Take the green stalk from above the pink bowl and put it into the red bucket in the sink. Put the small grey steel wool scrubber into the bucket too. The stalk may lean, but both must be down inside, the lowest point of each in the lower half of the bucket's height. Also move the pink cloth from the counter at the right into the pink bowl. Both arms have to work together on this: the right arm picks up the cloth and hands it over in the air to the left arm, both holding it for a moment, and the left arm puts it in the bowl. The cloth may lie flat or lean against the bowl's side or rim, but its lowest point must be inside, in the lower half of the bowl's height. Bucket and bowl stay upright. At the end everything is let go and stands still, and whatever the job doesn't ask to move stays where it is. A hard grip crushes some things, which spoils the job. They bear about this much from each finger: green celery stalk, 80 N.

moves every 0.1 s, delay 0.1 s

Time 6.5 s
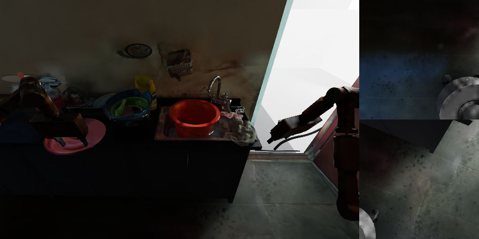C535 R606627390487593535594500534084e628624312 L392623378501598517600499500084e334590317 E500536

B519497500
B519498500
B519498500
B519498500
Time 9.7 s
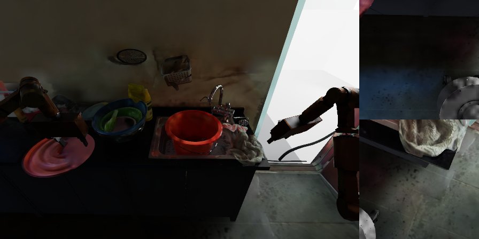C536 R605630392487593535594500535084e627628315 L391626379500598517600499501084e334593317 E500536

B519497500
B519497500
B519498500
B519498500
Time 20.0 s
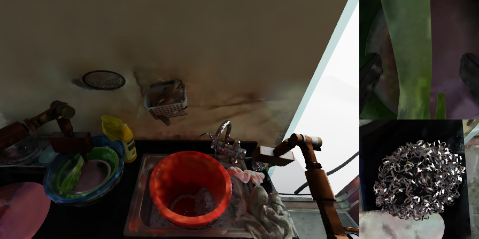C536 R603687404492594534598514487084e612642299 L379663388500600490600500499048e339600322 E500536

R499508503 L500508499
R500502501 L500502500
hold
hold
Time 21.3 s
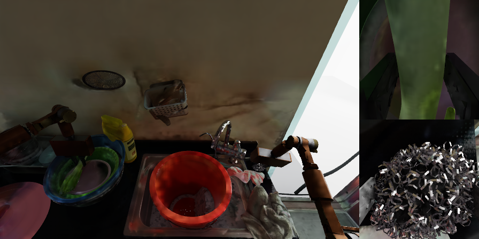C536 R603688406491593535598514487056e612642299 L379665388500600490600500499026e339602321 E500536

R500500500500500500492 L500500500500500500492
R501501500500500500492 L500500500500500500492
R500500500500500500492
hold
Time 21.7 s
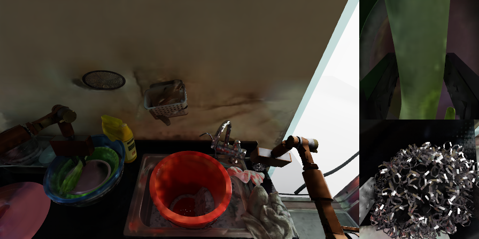C536 R603688406491593535598514488056e612642299 L379665388500600490600500499026e339602321 E500536

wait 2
R502485494 L500494501
R503470489 L500487501502500500490
R503457476501497499490 L500479502504500500490
R502449464500493498490 L500472503504500500490
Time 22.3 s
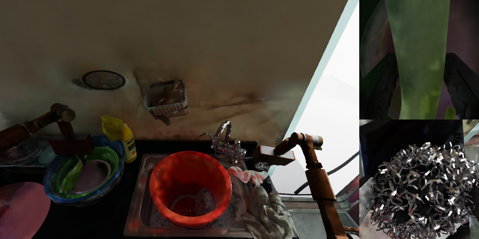C536 R603676401491593535599513490056e614643297 L379661388500600493600500499026e337600321 E500536

R498457451500484495490 L500467504505500500490
R495465444500476494490 L501463505506500499490
R492472439499474493490 L504463502507500499490
R490472440500474493490 L508463499507500500490
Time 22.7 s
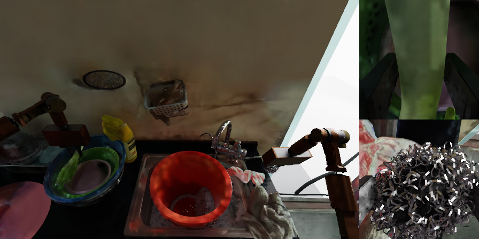C536 R601660378488594532598505520056e621644291 L380646389501600502600499499026e334596322 E500536

R479476446500472493490 L516468493506504500490
R469478453500471493490 L522473489506508499490
R455483466500471493490 L527481485505510499490
R445488477500472493490 L530488482503511499490
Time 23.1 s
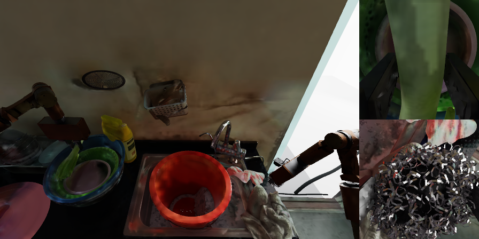C536 R589651357486596525581496559056e624644291 L388634385502599510599499489026e334594322 E500536

R436492487500473493490 L531493481503511499490
R432494494500473494490 L532496480503511499490
R431495498500473494490 L532497480503510499490
R431496498501474494490 L532497480503510499490
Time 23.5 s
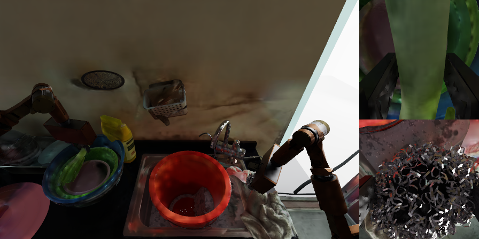C536 R564649354487597520554490583056e614641300 L400631378505599514597498476026e336596323 E500536

R431496498501475494490 L532497480502510499490
R431495497500475494490 L533497480502510499490
R431496504500476494490 L533497480503510499490
R432497511500476495490 L533496480503510499490
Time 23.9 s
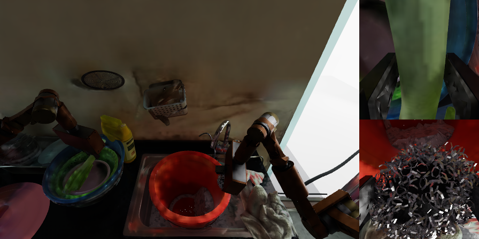C536 R535648353489598515518487597056e596635312 L414630369509598516592498462026e341598325 E500536

R436499523500487497490 L532496480503510499490
R440501532 L532497480503510499490
R452519532 L527497483502509499490
R462537529 L523497485502508499490
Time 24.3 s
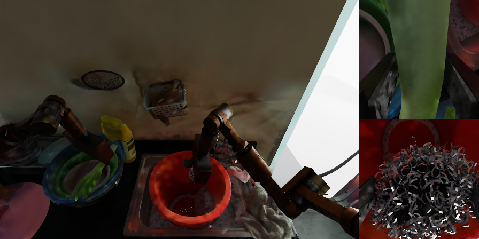C536 R509649364490598514502486599056e579626320 L427629361513597519586499449026e347600328 E500536

R480555515e489511484 L517498489502505500490e515508503
R495565502e500523475 L512499493501503500490e514508502
R500569497 L506500497
R501569498
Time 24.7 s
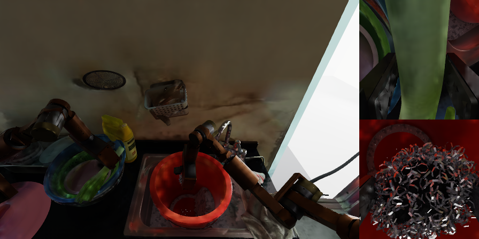C536 R502676370490598515502486599056e575630314 L433628357514597520582500443026e353602330 E500536

R502569498
R502569498
R502569498
R501568498
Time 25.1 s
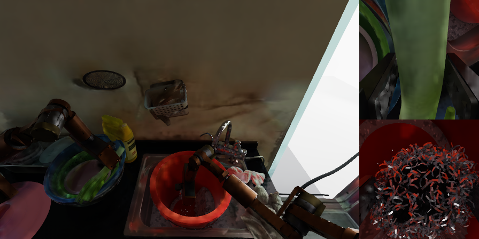C536 R503705370490598514502486599056e576636307 L433628357514597520582500443026e353603330 E500536

R501557498 Le504506498
R500545498 Le505507498
R500534499
R500527499
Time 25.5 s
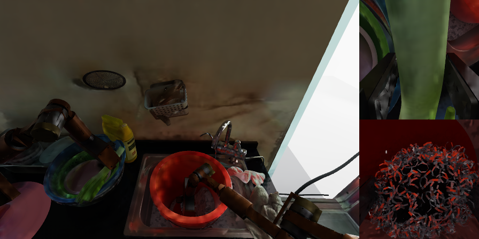C536 R504725369491599514502486599056e573637304 L433628357514597520582500443026e354604329 E500536

R500514500
R499503500
hold
hold
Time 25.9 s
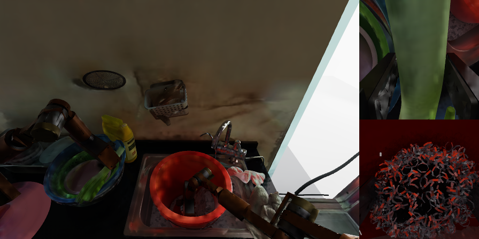C536 R503730369491599514502486599056e571636304 L433628357515597520582500443026e354604329 E500536

hold
hold
R500500500500499500516
R500500500500500500516
R500500499500500500506
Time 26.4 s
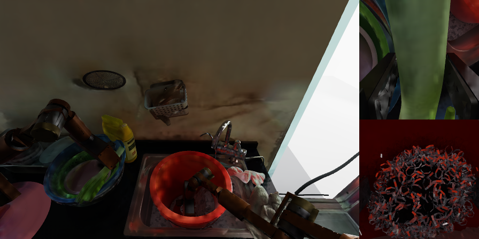C536 R503730368490599514501486599068e571636304 L433628357515597520582500443026e354604329 E500536

hold
hold
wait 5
R500485501
R500471502
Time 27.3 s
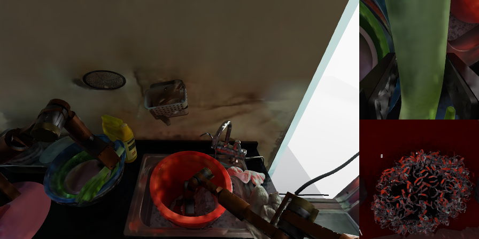C536 R503729368491599513501487599071e572636304 L433628357514597520582500443026e354604329 E500536

R500453502
R500441501
R500437501
R500436501
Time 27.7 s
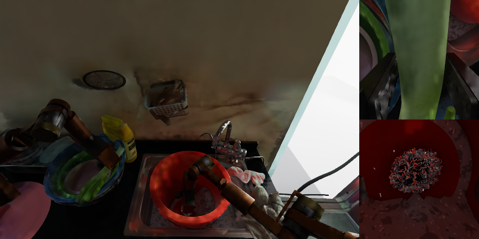C536 R503705368491599513501487599071e576636307 L433628357514597520582500443026e355604329 E500536

R500435501 Le505506499
R500435502 Le506507499
R499436502
R499435502
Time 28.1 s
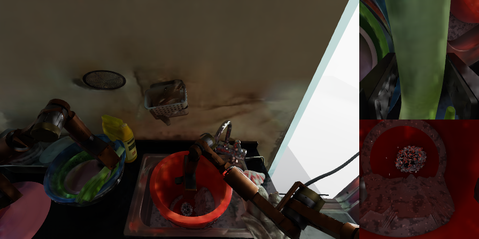C536 R503681368491599513501487599071e576632312 L434628357515597520582500443026e356605329 E500536

R501435499
R504436497
R521453484
R537469470
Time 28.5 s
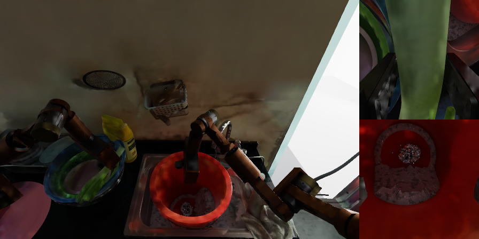C536 R506651366490598515501485599071e576627318 L433628357515597520582500443026e357606329 E500536

R550486467500501500500 L509501501500498500490e514507502
R556496470e534525480 L519502503501495500490e524508505
R562503479499506501500e539524478 L533504503501492500490
R564504488498509503500 L542505504501490499490
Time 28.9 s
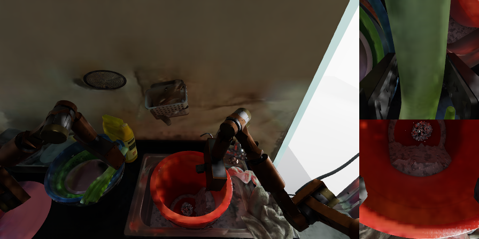C536 R529648353489598514504486599071e590633313 L440629358512597522586500449026e365608331 E500536

R566505497498509503500 L547505505502489499490
R565506500498509503500 L548506506502488499490
R566506502498509503500 L550506505502488499490
R566506502498509502500 L550505505502488500490
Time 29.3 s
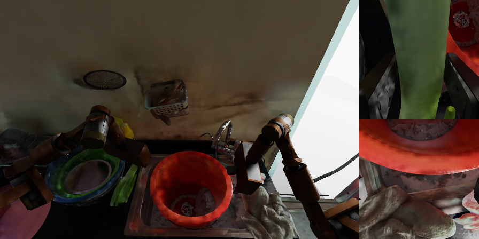C536 R556650353486598513518490598071e609639305 L460632360509596526594500466026e384609334 E500536

R566506502498509502500 L549505507502488500490
R565506503498509503500 L549506510502488499490
R561510514498511503500 L548507513501491499490
R557514525498511503500 L546508516501494499490
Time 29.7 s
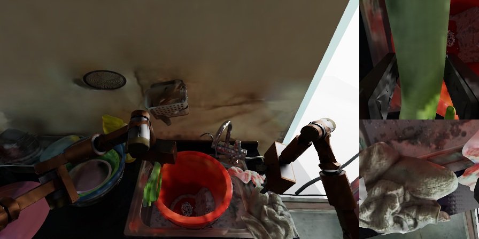C536 R580652355484598512530493595071e625640299 L478635364505595529598500481026e402607335 E500536

R542519540498511503500 L544508520501497500490
R528522551498511503500 L542509523
R517522555499509503500 L538508524
R512521556499508503500 L534507523e525477505
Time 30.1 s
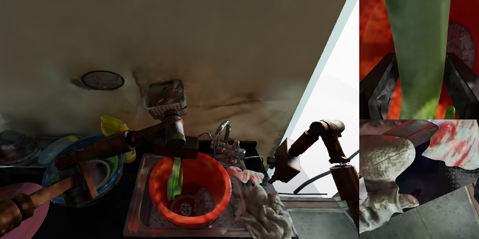C536 R596662376481598512546498589071e632637300 L498639375504595530599500486026e417601336 E500536

R507515543499506503500 L525505517e517479506
R504510530499505502500 L516502512
R502505514 L507501505
R501501504 L502501501
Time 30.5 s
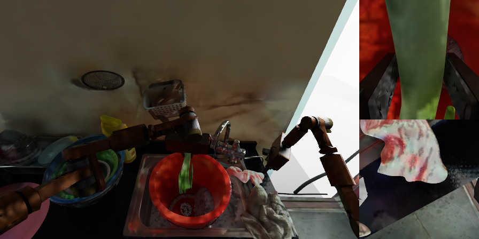C536 R598667389480597512552500585071e630634306 L505641380504595531599500486026e424596337 E500536

hold
hold
R497507503499500498463 L500516498
R494513505498499496463 L500532498
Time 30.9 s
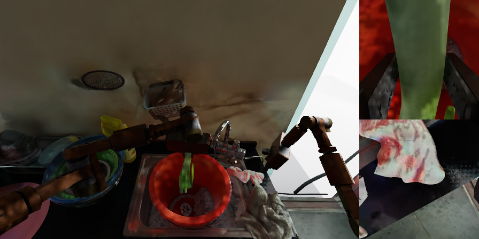C536 R599668390481597512553500585052e629633308 L506642380505595531599500485026e424598336 E500536

R490522509497499495483 L499552497
R488528512496500493500 L499565496e492523489
R489528510496500494500 L498571494e493523488
R491524508497500495500 L498569496
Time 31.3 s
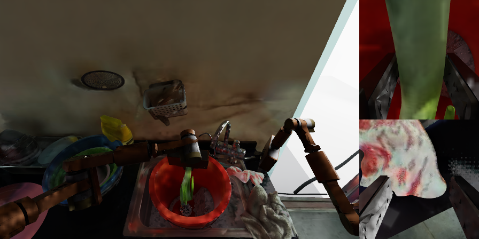C536 R594679394489599506552500586036e624633311 L506667379505595531599500485026e423606331 E500536

R494523505498500497500 L498570496
R495521504 L499570494
R497518502 L499569494
R498515501 L499569494e514515481
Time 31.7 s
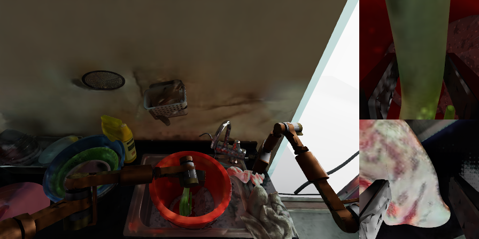C536 R593686395492600505552500585036e621632312 L505693378505595531599500486026e424614325 E500536

R499510500 L500555494e514509485
R499507501 L500540496
R500507500 L500529497
R500507500 L501523497
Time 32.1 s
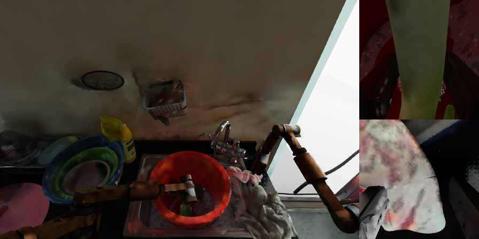C536 R592689396491599505552500586036e620632312 L505714377504595531599500486026e430619318 E500536

R500505500 L501512498
R500504500 L501504498e500498502
R500503500 Le498498504
R500503500
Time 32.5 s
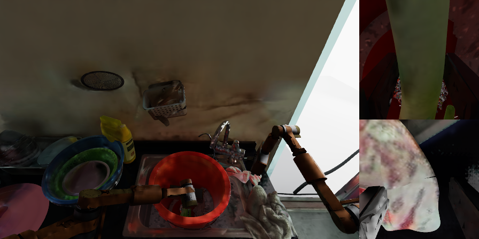C536 R592689397491599506552500586036e620632313 L505719376504595531599500485026e433619316 E500536

R500504500
R500504499
R501503500
R501504500
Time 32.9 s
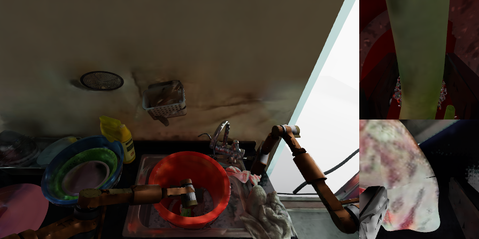C536 R593689391491599506552500586036e621632307 L507719371504595531599500485026e434619311 E500536

R501504499
R501503499
R501504499
R501504499
R501503499
R501503500
R500504500
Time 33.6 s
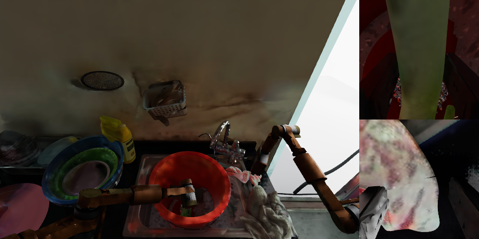C536 R592689397491599505551500586036e620632313 L505719376504595531599500486026e433619316 E500536

R500504500
R500504500
R499504500
R498504500
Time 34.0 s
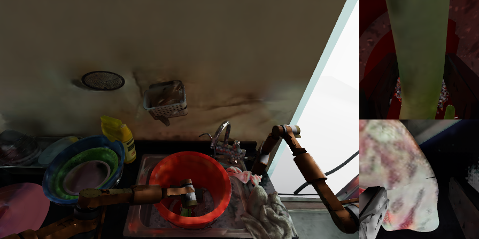C536 R592689396491600505551500586036e620632313 L505719376504595531599500485026e433619316 E500536

R498504501
R499504501
R498504501 L498501499
R498504501500500500493 L498501499500499499524
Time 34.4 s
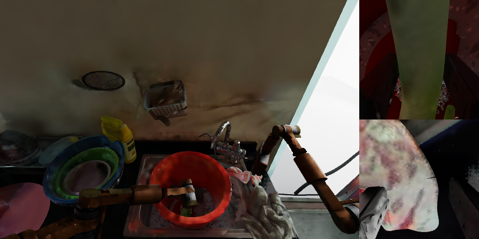C536 R592689396492600505551500586036e620633313 L505719376504595531599500485026e433619316 E500536

R498504501500500500493 L499501500500499499524
R499507499501501500487 L499501500500500500511
R499502500501500500487 L498501499
R500503500500500500487 L499501499
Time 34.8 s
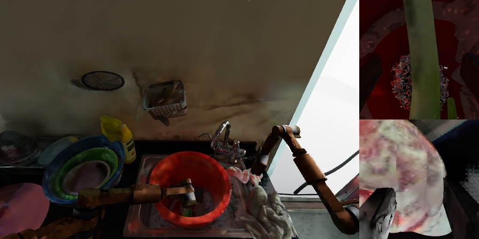C536 R592689397491599507552499585023e620633312 L505719376505595531599500486049e432619316 E500536

R500503499499500500487
R500503499499500500489 L499501499
R500503499499499500491 L499502499
R499503498499499500492 L499502499
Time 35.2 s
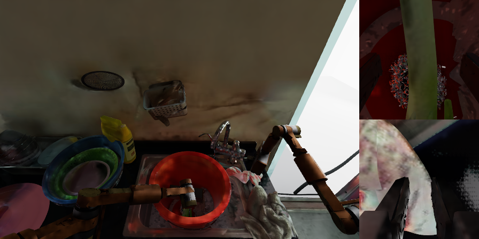C536 R592688398491599508552498585010e620633312 L505718376505595531599499486049e432619316 E500536

R499503498499500499494
R499504497499500499495
R499504497499500500495
R500503497499500500495
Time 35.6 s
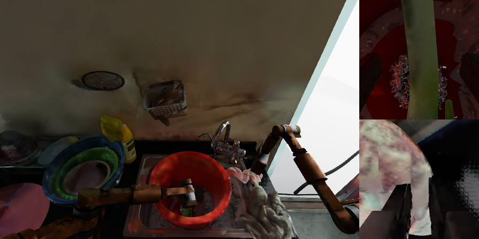C536 R592689398492599508552497585009e620633312 L505718376505595531599499486049e432619316 E500536

R500503497
R499503497
R499503497
R499504497
R500504497
R500503497
R499503497
R499503497
R499503497
R499503497
R499503497
R500503497
R500503498
R499503497
R499503497
R501493495 L499486500
R503483492 L499471500
R506470489 L496453503
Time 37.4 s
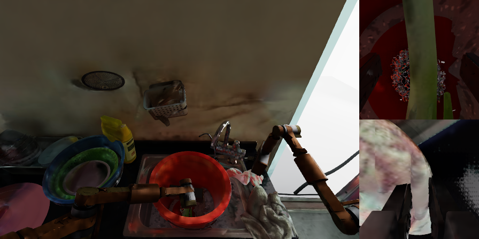C536 R592686395492600505552500586009e621633312 L505713376505595531599499486049e428617320 E500536

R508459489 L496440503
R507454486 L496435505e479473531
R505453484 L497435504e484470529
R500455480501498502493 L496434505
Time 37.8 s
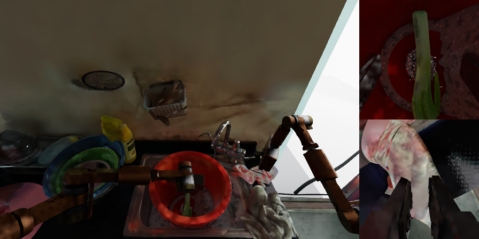C536 R595671389492600504552500586004e624632312 L504690376505595530599499486049e421610329 E500536

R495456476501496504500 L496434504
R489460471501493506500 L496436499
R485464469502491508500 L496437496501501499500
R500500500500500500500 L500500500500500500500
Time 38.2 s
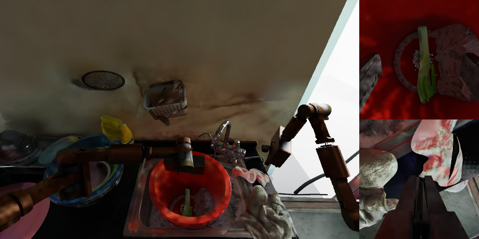C536 R591649377483598506543502590000e627631312 L502659376506595531599499485049e416599338 E500536

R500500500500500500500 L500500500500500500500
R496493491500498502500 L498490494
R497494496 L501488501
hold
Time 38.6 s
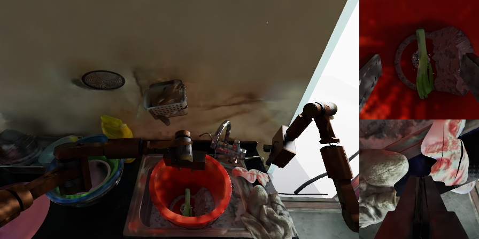C536 R591649376483598506543502590000e627631311 L503658375506595531599499484049e416596339 E500536

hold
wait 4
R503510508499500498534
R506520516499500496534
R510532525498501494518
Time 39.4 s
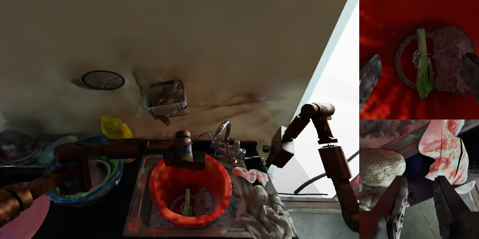C536 R592654379485599505544502590034e627631312 L503658376506595531599499484049e416597339 E500536

R513540532497502492500
R514542533497502492500
R513541533497502492500
R510531524498501494500
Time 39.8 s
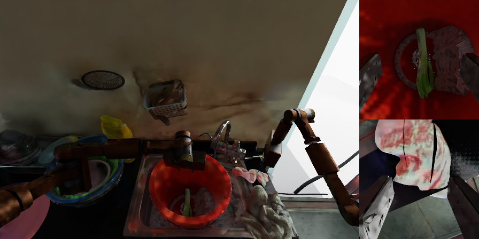C536 R598670391496600501546501589034e625628316 L503658375506595531599499484049e416597339 E500536

R505519517499500496500
R502509509
R501502502
hold
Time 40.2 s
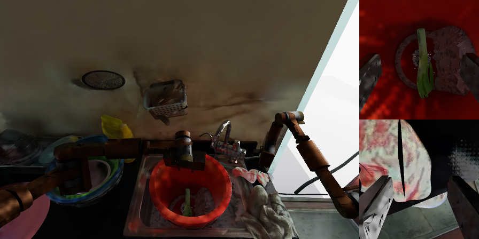C536 R600677397501600500547500588034e623626319 L503658375506595531599499484049e416597339 E500536

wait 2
R499512500
R499525500500501501500
R500529500
R500529499
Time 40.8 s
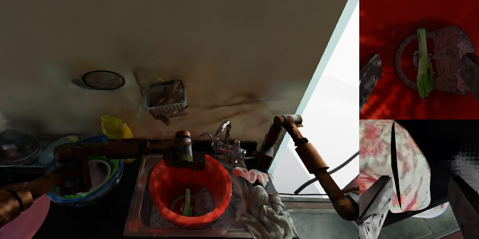C536 R600684397500600500547500588034e622627318 L503658375506595531599499484049e416597339 E500536

R500519499
R500511499
R500508500
R500509500
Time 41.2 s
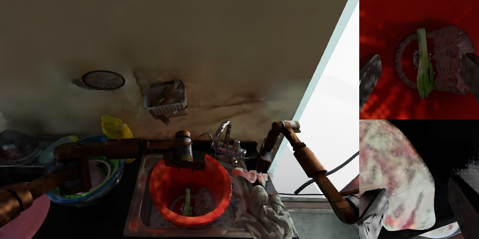C536 R600689398499600501547500588034e622628317 L503658375506595531599499484049e416597339 E500536

R500506500
R500504500
R501503499
R501503499
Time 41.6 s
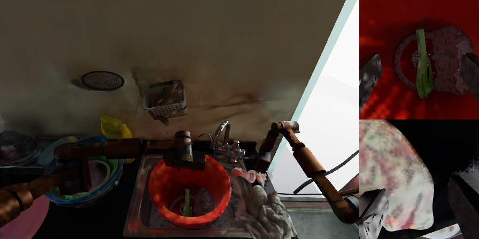C536 R599689399499600501547500588034e621628317 L503658376506595532599499484049e416596339 E500536

R501504499
R501504499
R501504498
R501504498
R501504499
R501504499
R501504499
R501503499
R501503499
R502504498499501499492
R502504499499501499492
R504508495499501499485
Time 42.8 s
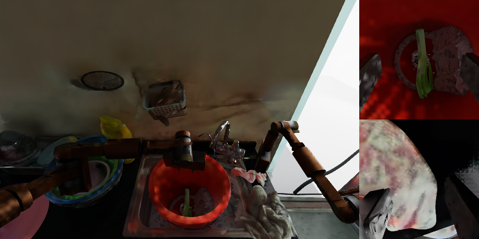C536 R598689399499600500547500588029e621628318 L503658376506595532599499484049e416596339 E500536

R502503498500500500485
R502503499500500499485
R504509493498500499489e501504496
R501504496499500500490
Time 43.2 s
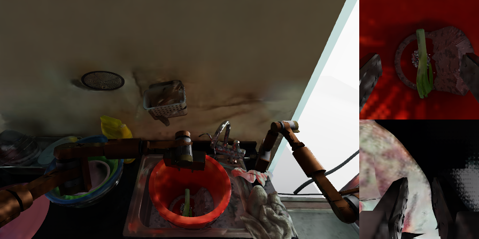C536 R599689400500600502548498588012e621628318 L503658376506595532599499484049e416596339 E500536

R501503496499500500493
R500503497499500500494
R500503497499500500495
R500503497499500500495
R499503497
R499503497
R500503497
R500503496
R499503497
R499503497
R500503497
R500503497
R500503497
R499503497
R499503497
R500503497
R500503497
R499499496
R499495495
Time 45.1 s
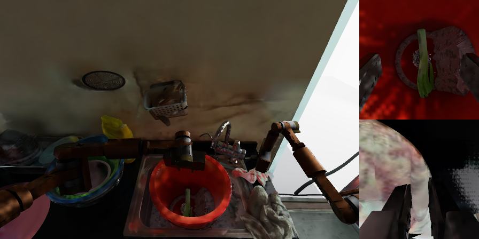C536 R600689400500600502547498588009e621628317 L503658376506595532599499484049e416596339 E500536

R499494495
R498493497
R497489496
R497487494
